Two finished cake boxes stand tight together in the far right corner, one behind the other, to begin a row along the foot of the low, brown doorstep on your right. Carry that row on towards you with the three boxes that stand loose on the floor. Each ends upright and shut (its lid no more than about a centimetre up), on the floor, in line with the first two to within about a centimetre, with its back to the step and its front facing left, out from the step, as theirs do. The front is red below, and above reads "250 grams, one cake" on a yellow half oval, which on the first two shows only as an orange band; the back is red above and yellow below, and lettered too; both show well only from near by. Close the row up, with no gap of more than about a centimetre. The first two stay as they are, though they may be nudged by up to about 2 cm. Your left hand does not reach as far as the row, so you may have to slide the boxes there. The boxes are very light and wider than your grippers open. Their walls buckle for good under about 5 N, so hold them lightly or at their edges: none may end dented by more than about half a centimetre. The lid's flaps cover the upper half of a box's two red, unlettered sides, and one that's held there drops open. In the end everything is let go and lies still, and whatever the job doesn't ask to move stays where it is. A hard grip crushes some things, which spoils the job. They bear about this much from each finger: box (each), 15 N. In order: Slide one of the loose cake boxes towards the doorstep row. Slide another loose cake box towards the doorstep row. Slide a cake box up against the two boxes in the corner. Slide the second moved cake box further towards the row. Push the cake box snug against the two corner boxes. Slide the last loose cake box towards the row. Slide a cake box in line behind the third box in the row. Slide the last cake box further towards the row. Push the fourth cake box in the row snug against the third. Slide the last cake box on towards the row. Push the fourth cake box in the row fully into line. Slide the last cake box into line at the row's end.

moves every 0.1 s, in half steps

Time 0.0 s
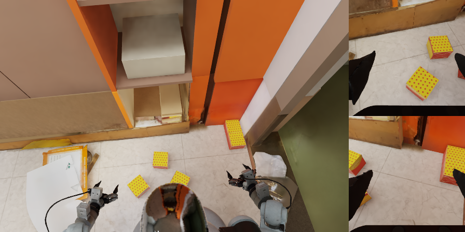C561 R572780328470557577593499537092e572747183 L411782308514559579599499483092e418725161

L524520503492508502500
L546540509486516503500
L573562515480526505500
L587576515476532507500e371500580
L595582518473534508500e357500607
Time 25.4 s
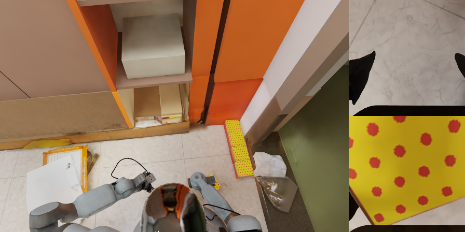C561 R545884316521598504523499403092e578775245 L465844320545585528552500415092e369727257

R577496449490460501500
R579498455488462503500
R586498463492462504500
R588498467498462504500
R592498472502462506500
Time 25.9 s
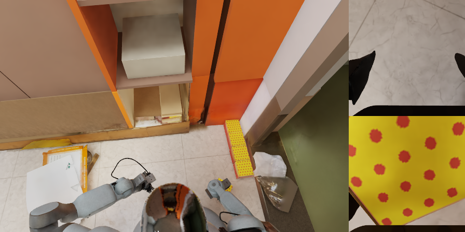C561 R566884306516599505555495417092e599765239 L465844320545585528552500415092e369727257

R592498478504462506500
R593496488508462500500e566442470
R589496491510464497500e554446471
R577498493510468497500
R578498501510470495500
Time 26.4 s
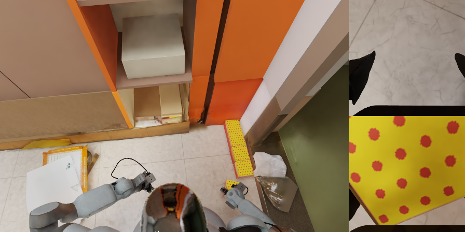C561 R587883306512597519579502439092e615751234 L465844320545585528552500415092e369727257

R568500504508474493500
R560502502504478492500
R546502503504484494500
R544502505504488496500
R532502502502494498500
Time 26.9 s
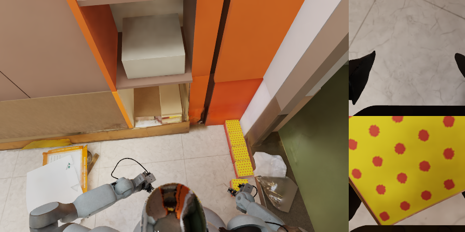C561 R600883309513596526587502452092e621744235 L465844320545585528552500415092e369727257

R526502502500496496500e500498496
R512502501e496502494
R502502498
R498500496
hold
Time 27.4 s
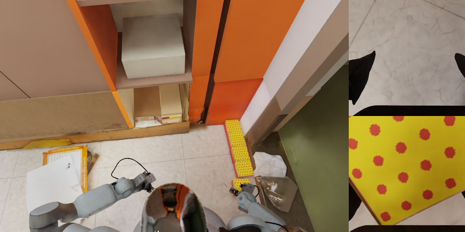C561 R602883309514595527588500453092e621744235 L465844320545585528552500415092e369727257

hold
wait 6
R514500507
R525500512500496500500
R539500516502494498500
R547500521504496496500
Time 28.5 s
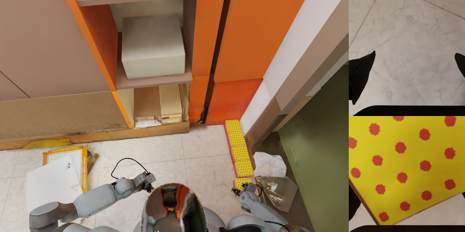C561 R605883310513595527589500455092e622743236 L465844320545585528552500415092e369727257

R541500519502496498500
R537500518
R531498516
R523498513502498498500
R513500509
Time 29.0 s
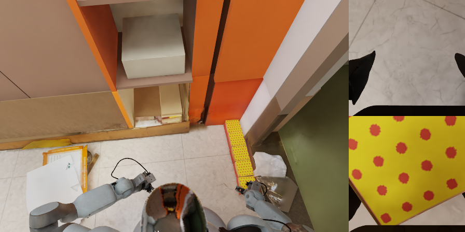C561 R613883313513595528590500457092e623741237 L465844320545585528552500415092e369727257

R508500504
R504500502
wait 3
R494496494
R489494487
R483470481
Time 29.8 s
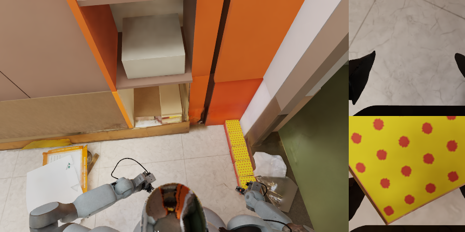C561 R613883313514595529591500458092e624741237 L465844320545585528552500415092e369727257

R483448479
R485422489
R484408493
R484394499504498498500
R482386501508498496500e534412496
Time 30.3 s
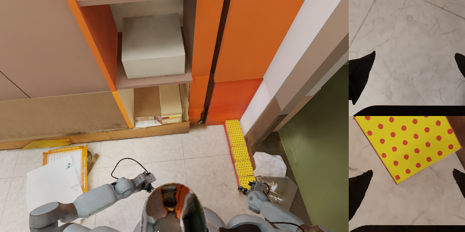C561 R611864310515594530590499457092e632724236 L465844320545585528552500415092e369727257

R473402508523496491500e519438481
R469420514535496486500
R468444504531496488500
R474458502525498491500
R486480499512500497500
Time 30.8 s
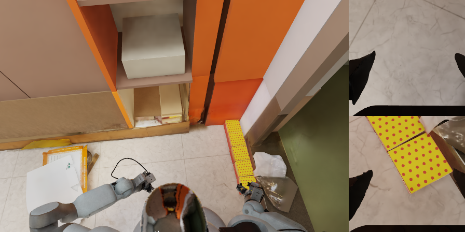C561 R607844314524581553592499460092e634716232 L465844320545585528552500415092e369727257

R490498493
R498500496
hold
R498500498
hold
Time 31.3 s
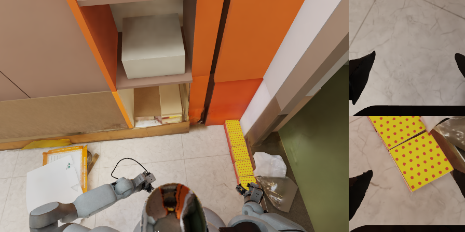C561 R606844314524581553591500460092e634716231 L465844320545585528552500415092e369727257

hold
hold
hold
hold
hold
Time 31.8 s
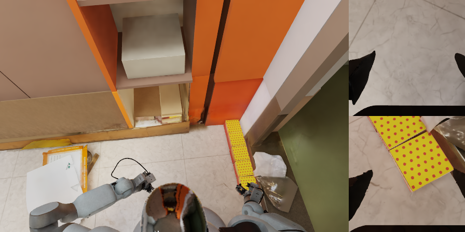C561 R606844314524581553591500460092e634716231 L465844320545585528552500415092e369727257

hold
hold
hold
hold
hold
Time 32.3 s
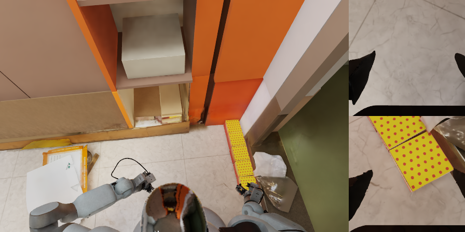C561 R606844314524581553591500459092e634716231 L465844320545585528552500415092e369727257

done
